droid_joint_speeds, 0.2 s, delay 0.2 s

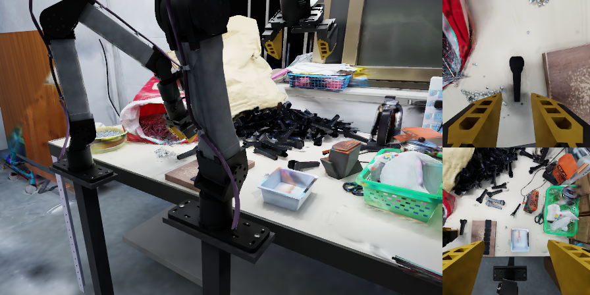R joints -12 76 99 -83 -6 -11, 274 -270 326, 49 0 -87, 1 -100 1, 93. L joints -31 86 50 -35 -6 -17, 274 83 68, 32 -7 -94, -22 -97 0, 39. Camera -377 -501 337, 78 53 -33, 57 -82 0

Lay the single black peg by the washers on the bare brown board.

[0.00, 0.00, 0.00, 0.00, 0.00, 0.00, 0.00, 0.02, 0.20, -0.11, 0.32, 0.02, 0.01, 0.58]
